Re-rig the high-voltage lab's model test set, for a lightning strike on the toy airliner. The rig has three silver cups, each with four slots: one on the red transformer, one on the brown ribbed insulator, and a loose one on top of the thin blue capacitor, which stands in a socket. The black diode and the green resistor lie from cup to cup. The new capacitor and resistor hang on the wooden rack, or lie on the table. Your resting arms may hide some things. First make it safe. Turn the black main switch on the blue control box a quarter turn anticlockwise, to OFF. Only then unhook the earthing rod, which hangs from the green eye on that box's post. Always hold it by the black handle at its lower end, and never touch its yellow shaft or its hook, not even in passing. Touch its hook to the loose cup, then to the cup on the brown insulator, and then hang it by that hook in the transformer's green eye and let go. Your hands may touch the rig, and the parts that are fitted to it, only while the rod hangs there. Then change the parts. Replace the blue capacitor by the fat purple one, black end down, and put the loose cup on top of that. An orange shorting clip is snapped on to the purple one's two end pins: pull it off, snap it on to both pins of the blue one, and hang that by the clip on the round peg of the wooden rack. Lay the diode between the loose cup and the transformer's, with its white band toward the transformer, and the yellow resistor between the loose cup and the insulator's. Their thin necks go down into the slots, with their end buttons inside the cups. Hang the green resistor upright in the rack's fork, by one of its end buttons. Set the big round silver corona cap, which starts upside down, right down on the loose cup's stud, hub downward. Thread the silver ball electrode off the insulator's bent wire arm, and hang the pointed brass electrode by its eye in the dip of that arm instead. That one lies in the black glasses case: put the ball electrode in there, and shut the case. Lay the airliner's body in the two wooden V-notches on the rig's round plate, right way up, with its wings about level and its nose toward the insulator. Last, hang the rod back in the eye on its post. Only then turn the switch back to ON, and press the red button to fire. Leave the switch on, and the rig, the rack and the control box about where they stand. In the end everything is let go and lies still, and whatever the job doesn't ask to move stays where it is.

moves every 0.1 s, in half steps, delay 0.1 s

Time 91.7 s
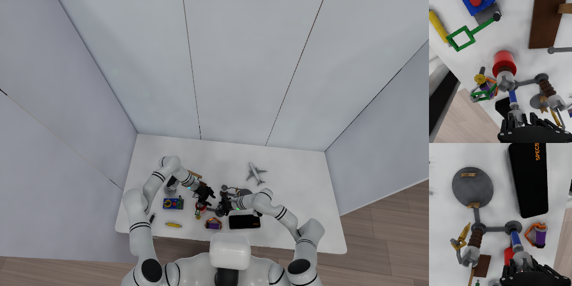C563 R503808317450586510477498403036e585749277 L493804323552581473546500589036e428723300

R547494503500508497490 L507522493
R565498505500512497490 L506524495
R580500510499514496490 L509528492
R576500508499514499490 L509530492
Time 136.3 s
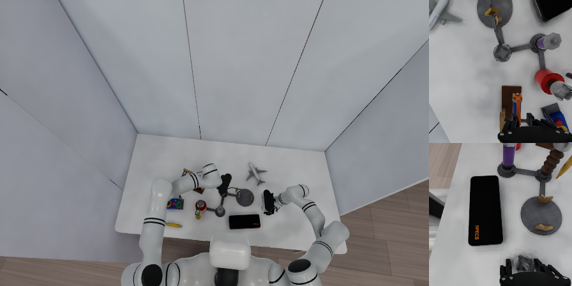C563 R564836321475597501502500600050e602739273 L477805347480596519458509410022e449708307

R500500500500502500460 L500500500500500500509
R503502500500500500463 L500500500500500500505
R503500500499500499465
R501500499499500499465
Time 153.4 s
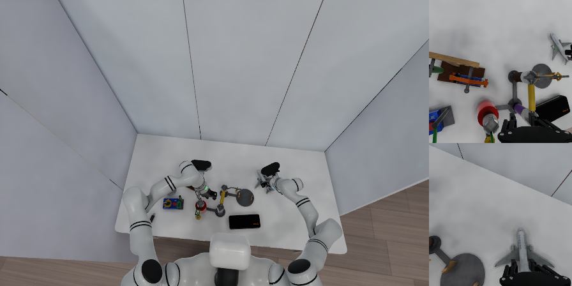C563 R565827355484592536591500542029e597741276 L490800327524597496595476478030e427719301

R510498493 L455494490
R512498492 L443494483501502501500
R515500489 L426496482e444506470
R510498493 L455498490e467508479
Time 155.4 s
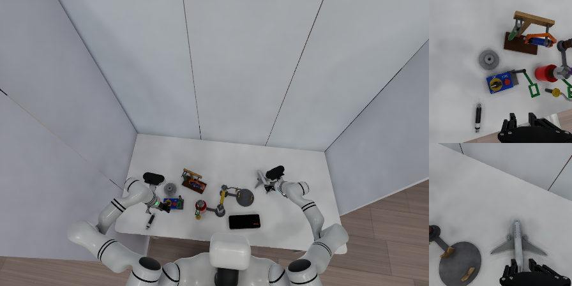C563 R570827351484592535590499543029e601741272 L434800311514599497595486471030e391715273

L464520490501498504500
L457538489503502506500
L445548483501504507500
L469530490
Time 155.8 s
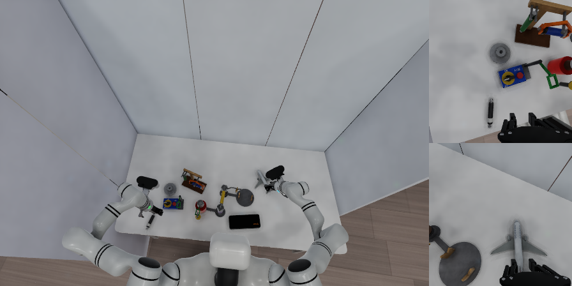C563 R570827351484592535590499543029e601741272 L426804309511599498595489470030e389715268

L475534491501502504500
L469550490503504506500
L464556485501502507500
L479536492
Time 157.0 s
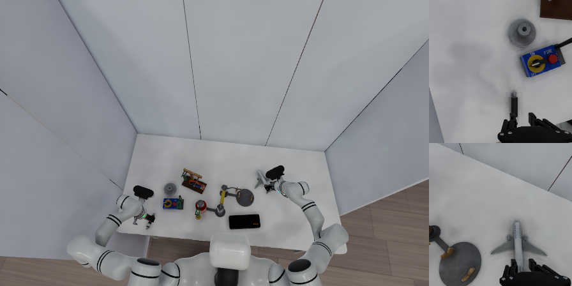C563 R570827351484592535590499543029e601741272 L411824305501600500594499466030e390724261

L493512496501502501500
L494512497
L497510497
L497506500
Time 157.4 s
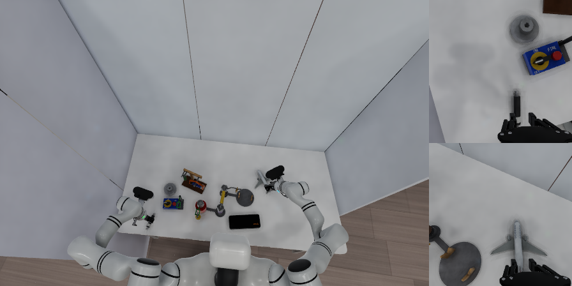C563 R570827351484592535590499543029e601741272 L410826305500600500594500465030e390724260

hold
hold
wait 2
L503514497
L503528497
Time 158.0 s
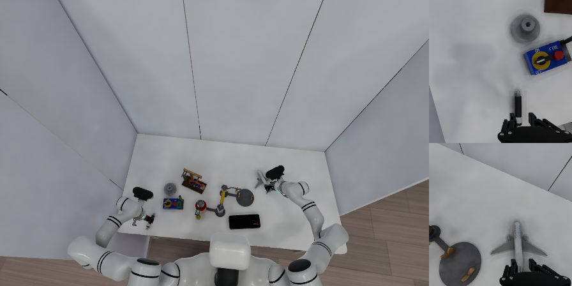C563 R570827351484592535590499543029e601741272 L409827305500600500594500465030e390725260

L501532499
L501528501
L503522500
L504516502
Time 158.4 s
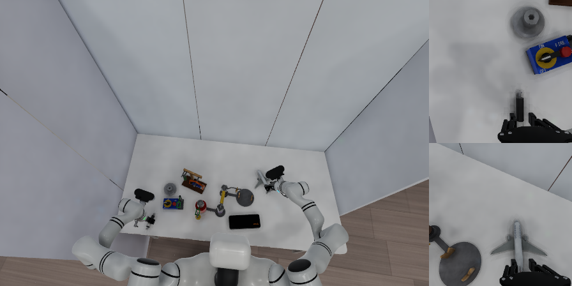C563 R570827351484592535590499543029e601741272 L410833304500600500594500465030e392728260

L501514501
L500512503
L500512503
L503512503
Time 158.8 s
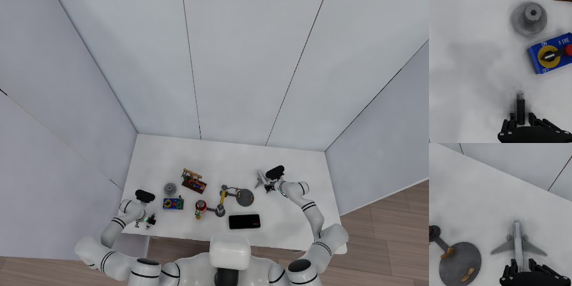C563 R570827351484592535590499543029e601741272 L410836304501600500594500465030e393730260

L503510503500502500500
L503506503
hold
hold
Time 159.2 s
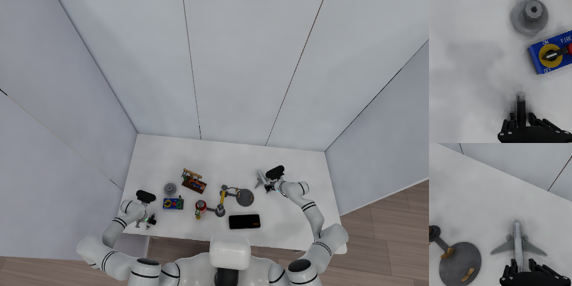C563 R570827351484592535590499543029e601741272 L410838304501600500593499464030e393731260

hold
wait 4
L500500500501500501470
L500498500500500500470
L501498499500500500483
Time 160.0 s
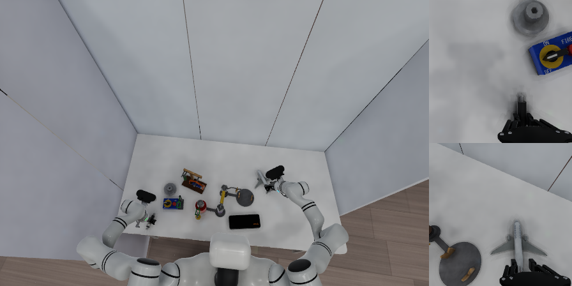C563 R570827351484592535590499543029e601741272 L410838305500600501593500464018e393731260

L497500500500500500486
L497500500500500500486
L497500500500498500486
hold
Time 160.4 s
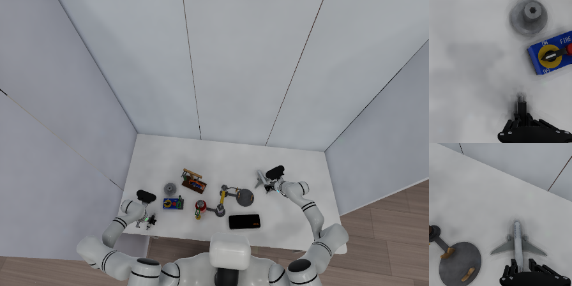C563 R570827351484592535590499543029e601741272 L410838305500600500593500464015e393731260

L499498499
L503468500500502500490
L507438502500504500490
L521416508501514501490
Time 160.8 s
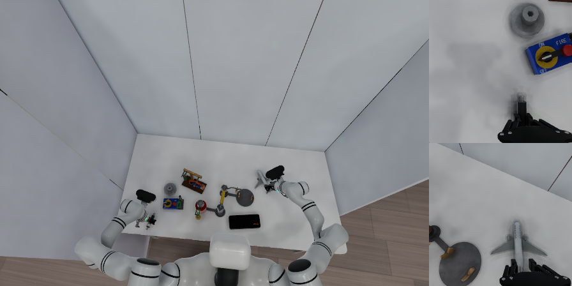C563 R570827351484592535590499543029e601741272 L410836304501600500593500464015e392730260

L536406510500526503490
L546402511500530500490
L543402511500528500490
L549408512501530501490e504470537
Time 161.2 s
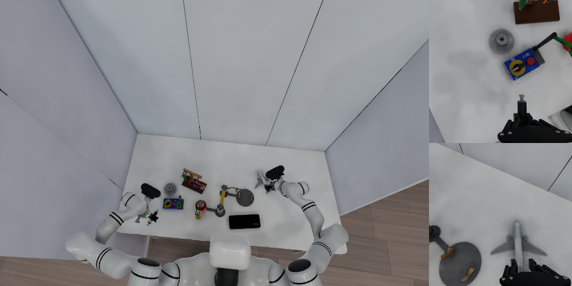C563 R570827351484592535590499543029e601741272 L419815306501600500586500449016e389720265

L559414513501532501490e513476546
L568446511500526500490
L569472515500522500490
L570484511499524501490
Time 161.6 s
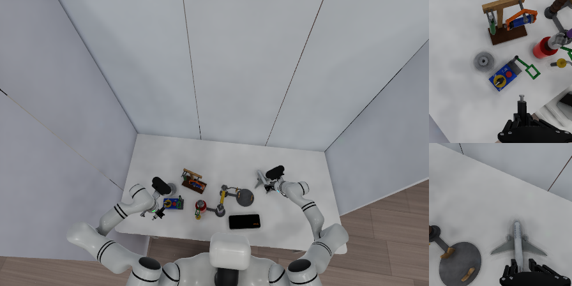C563 R570827351484592535590499543029e601741272 L431800309500600501574501433016e392715274

L572490512500524500490
L575496512499522499490
L575500512500522500490
L576500514500524500490
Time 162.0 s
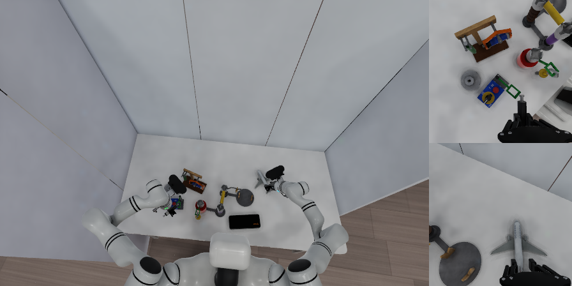C563 R570827351484592535590499543029e601741272 L445799311500600500563500422016e401717285

L575500512500526500490
L569500512500526500490e557518537
L568500511500528500490e558516533
L573500511499530499490
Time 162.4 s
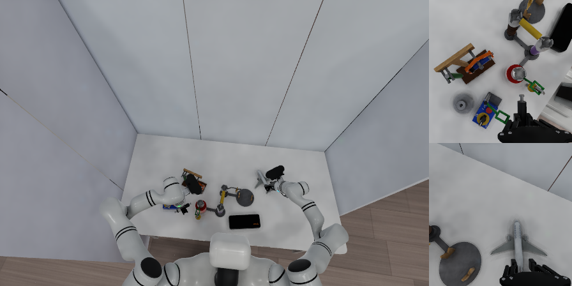C563 R570827351484592535590499543029e601741272 L459799314500600501548501412016e412719294

L559500508500524500490
L556504508500526500490
L562506511500534500490
L563508509500536500490
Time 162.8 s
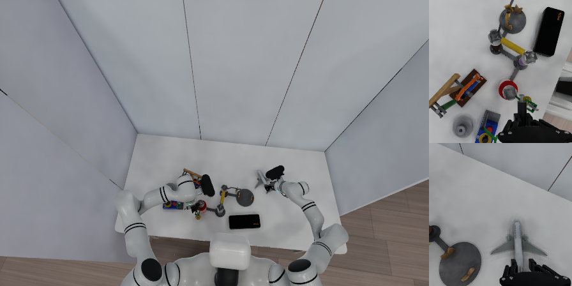C563 R570827351484592535590499543029e601741272 L471799316500600500529500404015e423720299

L556510508500538500490
L549510509500538500490
L548510507500536500490
L544512506500534500490
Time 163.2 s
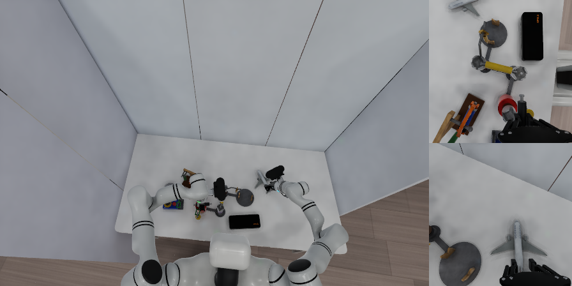C563 R570827351484592535590499543029e601741272 L482801319500600500502500400015e432720303

L538512506500530500490
L528510504500522500490
L517512501500512500490
L508516500
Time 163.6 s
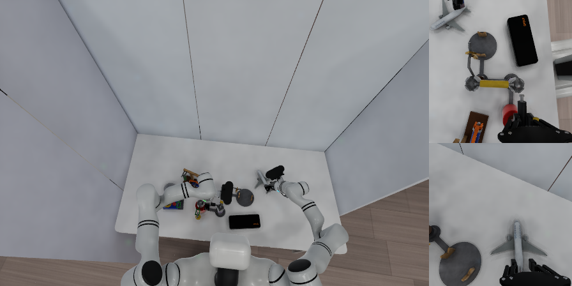C563 R570827351484592535590499543029e601741272 L488803320500600500484500401016e439720304

L506516500500504500490
L504516499
L503514497500504500490
L503514497
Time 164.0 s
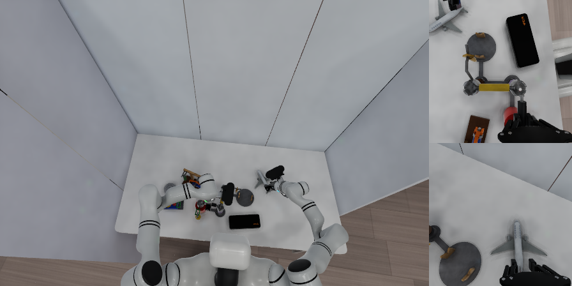C563 R570827351484592535590499543029e601741272 L490806320500600501480501402016e440721304

L504514499
L503512500499502499490
L501506499
hold
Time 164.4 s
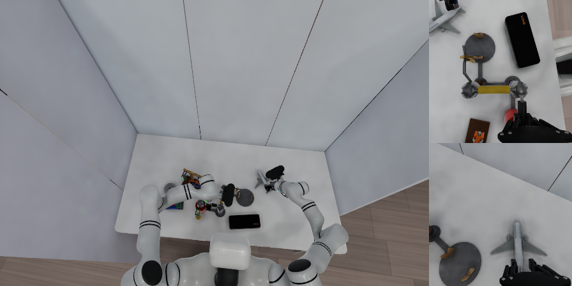C563 R570827351484592535590499543029e601741272 L490809320500600500479501402016e440722303

hold
hold
L500506497500502503490
L500510497500502506490
L501510499
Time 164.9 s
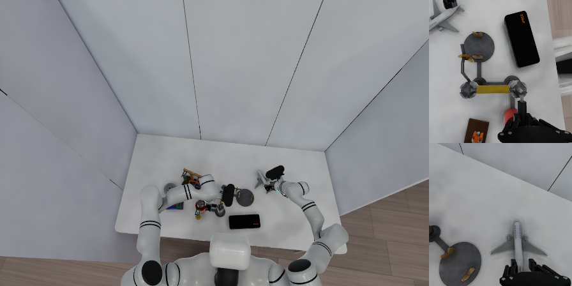C563 R570827351484592535590499543029e601741272 L490809320500600500479500402016e441722303

L500510500
L500512500
L500510500
L500510500
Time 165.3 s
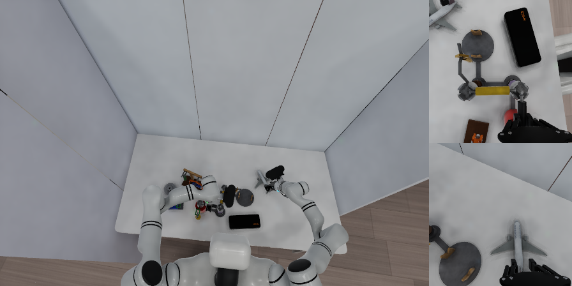C563 R570827351484592535590499543029e601741272 L490812320498600500478500402016e442723303

L500512500
L500512497
L500512497
L500508500
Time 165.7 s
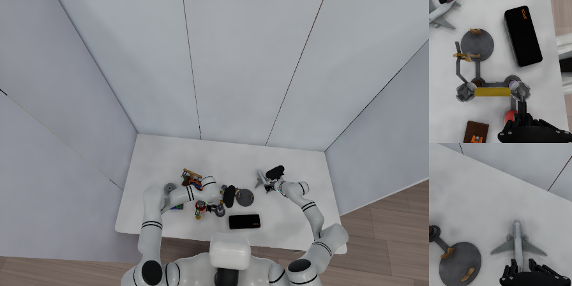C563 R570827351484592535590499543029e601741272 L490813320498600500478500402016e442724302

L500500500
hold
L500498500
L500496500
hold
R495524510 L500498500500500500528
R491546517 L500498500500500500528
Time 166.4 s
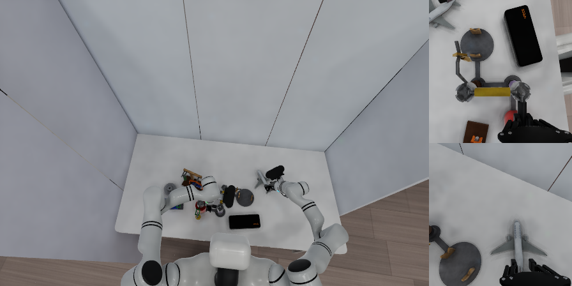C563 R571827351484592535590499543029e600741273 L490813320498600500478500402018e442724303

R485536511 L500498500500500500522
R487516507 L500480500500500500505
R491512505 L500466500
R493512504 L500466503
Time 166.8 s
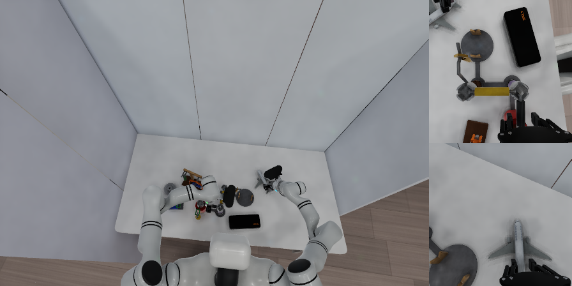C563 R570833353484592535590499543029e597743275 L490811320498600500478499402042e442723303

R491510503 L499474501
R494508503 L500480500
R493508501 L500484500
R494506500 L501486501
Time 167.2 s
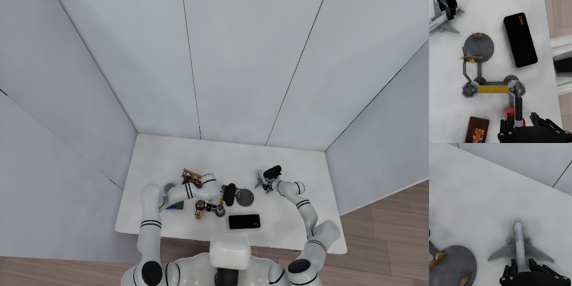C563 R569835354484592535590499543029e595744275 L490806320498600500478500402042e442720304

R494506500 L501486501
R496506501 L500488500
R494508503 L500494500
R493510504
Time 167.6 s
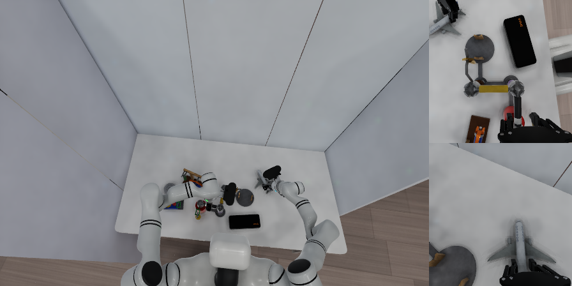C563 R569836354484592535590499543029e595744276 L490803320498600500478500402042e442719304

R494508503
R494504500
R496502498
R496502498
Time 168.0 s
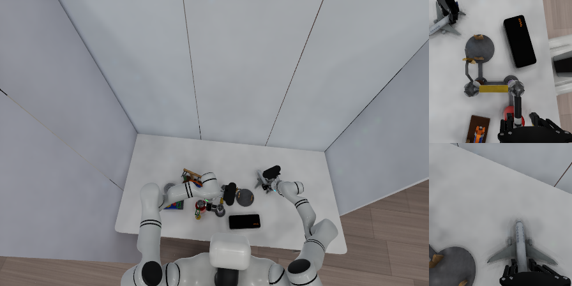C563 R569837355484592535590499543029e594744276 L490803320498600500478500402042e442719304

R496502498
R496502498
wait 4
R500500500500498500471
R500500500500498500471
